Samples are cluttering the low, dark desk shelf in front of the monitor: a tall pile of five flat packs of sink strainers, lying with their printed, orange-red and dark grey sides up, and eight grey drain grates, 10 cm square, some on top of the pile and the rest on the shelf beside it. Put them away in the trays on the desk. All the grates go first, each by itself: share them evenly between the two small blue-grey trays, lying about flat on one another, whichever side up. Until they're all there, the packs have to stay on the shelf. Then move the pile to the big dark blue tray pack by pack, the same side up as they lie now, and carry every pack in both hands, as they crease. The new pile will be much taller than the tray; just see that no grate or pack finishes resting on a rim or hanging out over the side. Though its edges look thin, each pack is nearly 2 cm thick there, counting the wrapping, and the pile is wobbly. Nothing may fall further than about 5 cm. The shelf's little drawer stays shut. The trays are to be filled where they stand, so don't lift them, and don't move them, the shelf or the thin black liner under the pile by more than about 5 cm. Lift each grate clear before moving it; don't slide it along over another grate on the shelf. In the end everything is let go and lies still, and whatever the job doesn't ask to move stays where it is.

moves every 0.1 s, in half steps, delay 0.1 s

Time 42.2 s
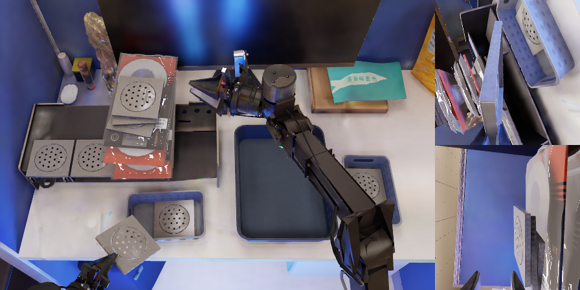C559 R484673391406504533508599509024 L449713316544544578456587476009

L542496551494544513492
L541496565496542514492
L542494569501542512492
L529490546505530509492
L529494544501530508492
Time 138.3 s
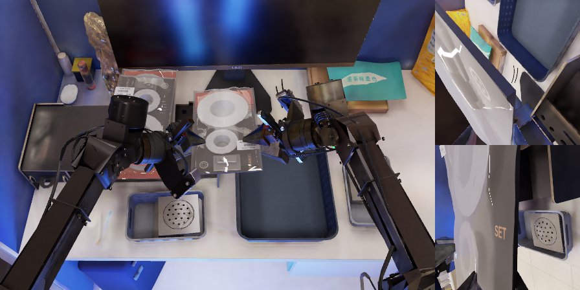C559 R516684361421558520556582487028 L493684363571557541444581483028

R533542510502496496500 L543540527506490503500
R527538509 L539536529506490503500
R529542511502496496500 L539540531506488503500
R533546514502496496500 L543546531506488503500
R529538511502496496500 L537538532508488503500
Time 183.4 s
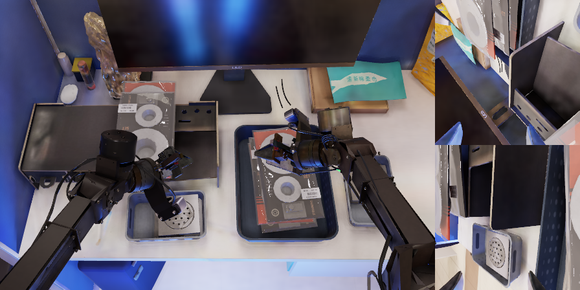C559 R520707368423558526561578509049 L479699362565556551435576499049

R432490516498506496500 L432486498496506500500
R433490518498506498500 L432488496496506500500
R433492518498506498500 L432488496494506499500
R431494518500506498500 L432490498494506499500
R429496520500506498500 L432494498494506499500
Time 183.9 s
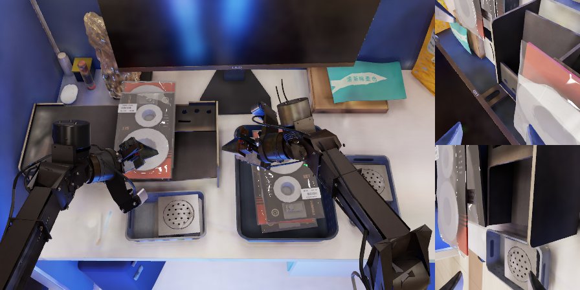C559 R502705369423559524562578506049 L460694364566556551436577500049

R429496520500506498500 L432498496492506501500
R431496520500506498500 L436496497492506499500
R429496518500506498500 L436496499492506499500
R431496518498508496500 L438498499492506497500
R438498515498508496500 L451516506492506497500
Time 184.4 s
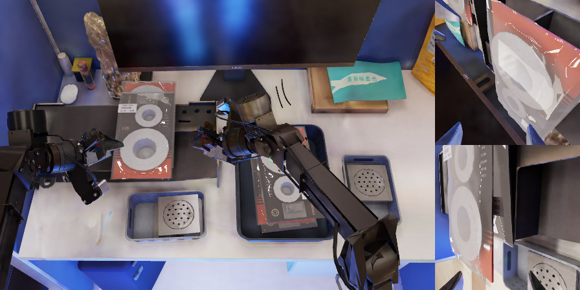C559 R484704372423560523562578504049 L442692367566557549435576499049

R448498514498506498500 L469532510494506497500
R460500514500506498500 L481536512494506497500
R479500512500506496500 L489520505496504498500
R495498509502506496500 L500516504
R503498510502506498500 L506520505496504496500
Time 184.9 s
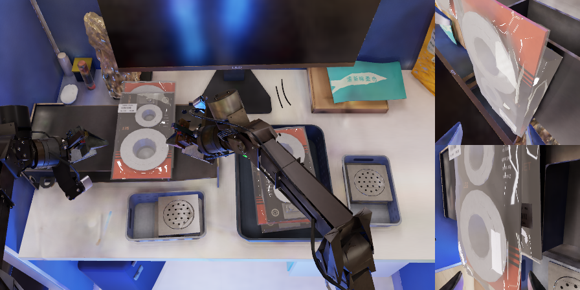C559 R475705372424561523563578502049 L436697371566558547435576499049

R505498511502504498500 L505522507
R505498511 L506518505
R505498509 L506512505
R503498508 L506514503
R502498504 L508514503
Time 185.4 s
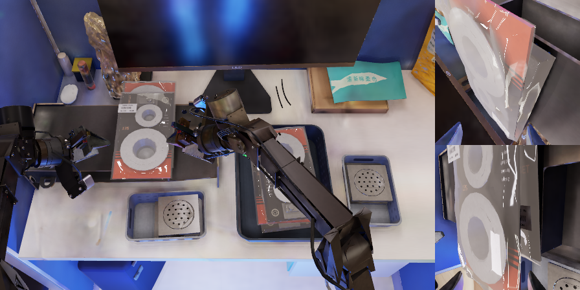C559 R475705373425561524563577502049 L436701373567558547435576499049

L508516503
L506514499
L505508494
L505504493
L507504493
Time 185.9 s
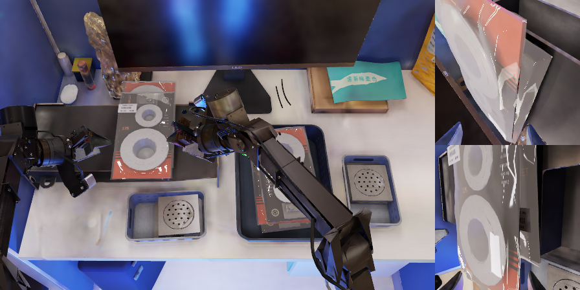C559 R475705374425561524564577502049 L436703374567558547435576499049

L505504493
L505504494
L502504496
L502502496
hold
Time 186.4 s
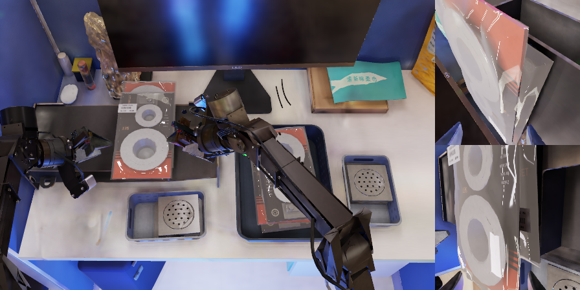C559 R475705374425561524564577502049 L437703374568558545436577498049

hold
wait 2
R487512505502502500500 L513512508500498500500
R477520509 L522520515
R475522507 L520518516502496500500
R477522503 L512516518
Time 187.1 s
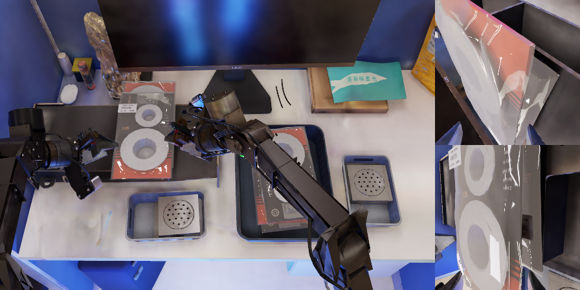C559 R473707375425561525564577502049 L441706375569557545437578499049

R479514506 L508516517500494502500
R481510504 L508512517
R486510502 L505512513
R488508503 L503510510
R488508503 L503510510
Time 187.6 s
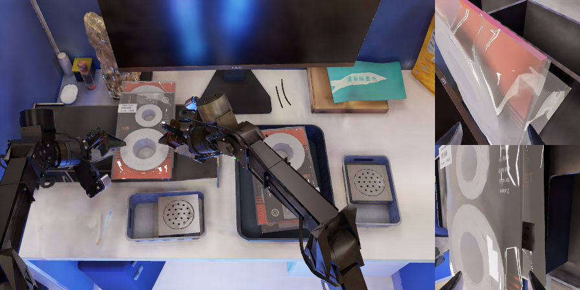C559 R470710376425561526564577503049 L444708377569557546437578498049

R488510501 L503512510
R486510500 L503512510
R486508502 L503510510
R486508502498502502500 L505510511
R492506501 L501508510
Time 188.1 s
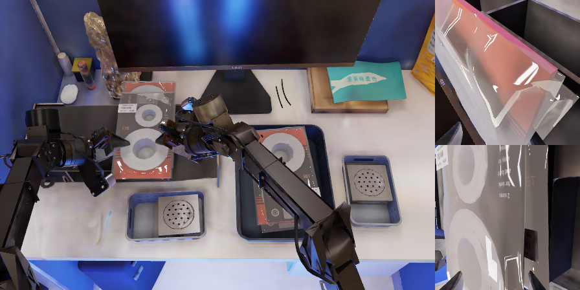C559 R467711377425561526564577502049 L446710378569557545437578498049

R494504499 L497506508
R496504500500502500494 L495504506502496502494
R496504500498500500494 L495502506502498502494
R496504498498500500488 L495500506502498502488
R496504496498500500488 L495498506502498502488
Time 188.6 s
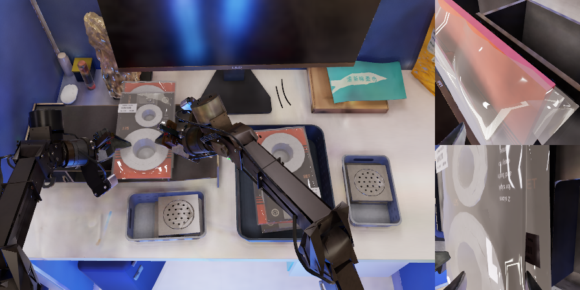C559 R467712377425561527564577502040 L445711378568557546437577497040

R496502496498500502488 L498498504500498502488
R496500496498498502488 L500498502500500500488
R494496495500498502488 L500500500500500500488
R494496495500498502488 L502500500500500500488
R496498496500498500488 L502502500500500500488
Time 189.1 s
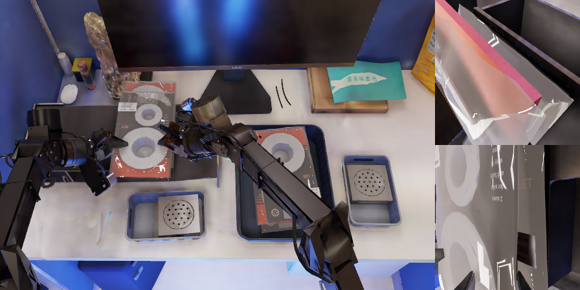C559 R467712377426561527564577500031 L445711379567558546436577497032

R496498496500498500494 L502502500502500500494
R496498496500498500494 L502502500502502500494
R494496495500498502494 L502500500500500502494
R494496495500498502504 L502500500500500502504
R494498497
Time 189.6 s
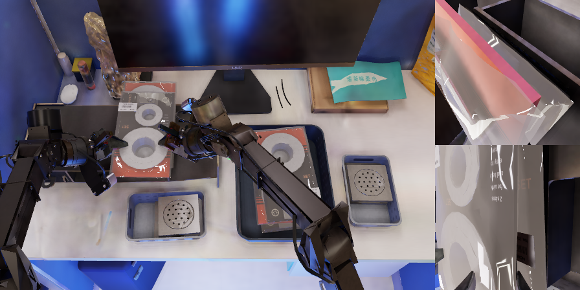C559 R468712377426562527564577500031 L445711379568557547437577497032

R496498498
R496498496
R496498496
R496498498
R496498498
R496498498
R496498496
R496498498
R496498498
R496498496
R497484494 L506486497
R497470492 L515474496
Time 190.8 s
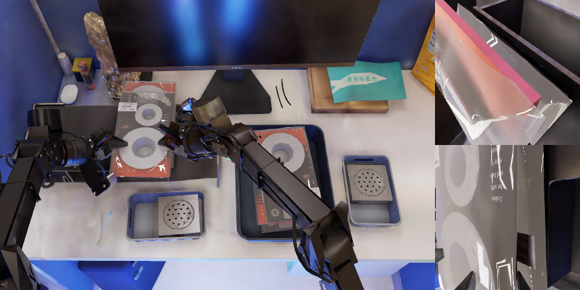C559 R467712377426561527564577500031 L445710379567558547436577496032

R524470487 L537470490
R546474481 L562474487
R565482481 L578484485
R568488484 L580490489
R554492486504496500500 L567494492
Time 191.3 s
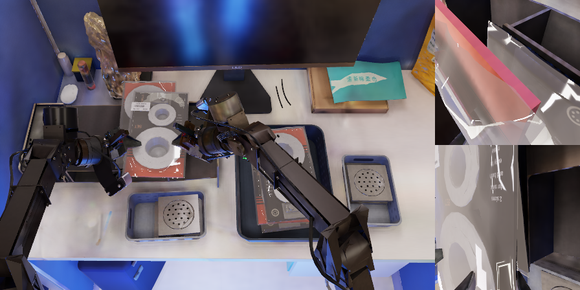C559 R480709375426562526564577498031 L457707376566559546435576495032

R554492486506494501500 L567494492
R560492483506494501500 L572494490
R554492484504494500500 L567494492
R554492484504494500500 L565494491
R561494479504494500500 L572496488502500496500
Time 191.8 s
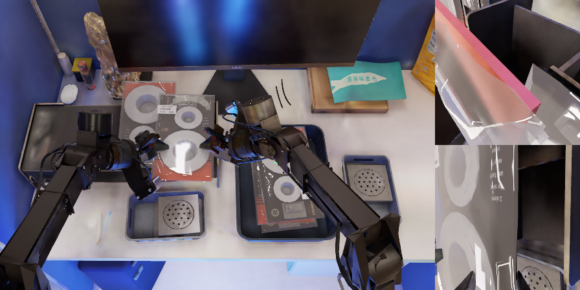C559 R496709372427562527564576498031 L474707374566559546435576496032

R555494480504494500500 L565496491
R554494482504494502500 L565494491
R559496479502492502500 L570498490
R555496480502492502500 L563498491
R555500478502494500500 L563502491
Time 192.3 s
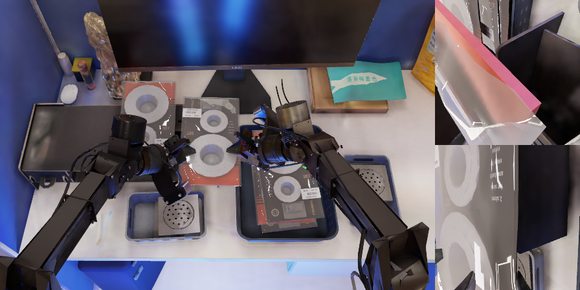C559 R510709370426562527564577500031 L488707372565559548435575497032

R561506477500494500500 L572508488499500494500
R557506478500492500500 L565510491
R557510478500492500500 L565512491
R561514477500494502500 L570516490
R555512476500494502500 L563514491
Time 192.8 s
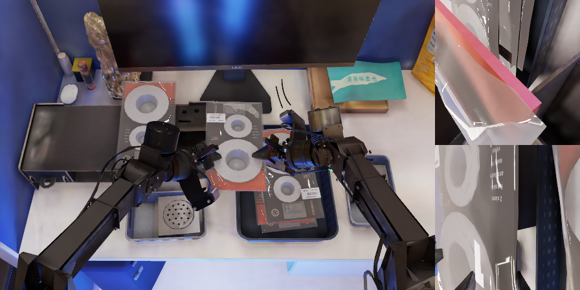C559 R526712367426562527564577500031 L503710369566559548435576496032

R555512476500492502500 L561514491
R561512477500492500500 L568514490
R555512476500494502500 L561514491
R551512476500494502500 L557514491
R549512477500494502500 L555514492
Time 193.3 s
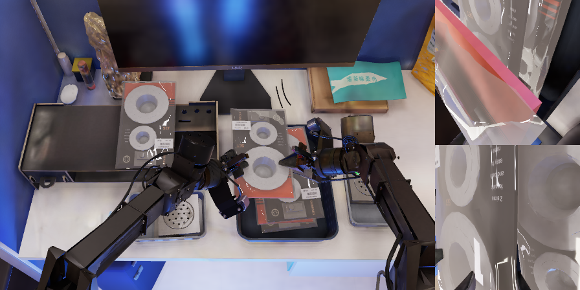C559 R540715365426562527564577500031 L517713366565558548435576496032

R545510477500494502500 L551512492
R535508478498492502500 L541512493
R526508481498494502500 L533510494
R520506482498494502500 L527510497498500496500
R516506482498494502500 L522510499
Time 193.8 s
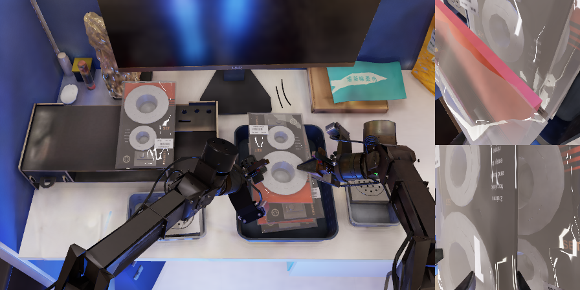C559 R549716364427562527565576502031 L526715365566558549436576496032

R512506481496494504500 L518508498
R510506483496494504500 L516508498
R508504483496494504500 L516506500
R510504483498496504500 L516506500
R508504483496496504500 L514506500
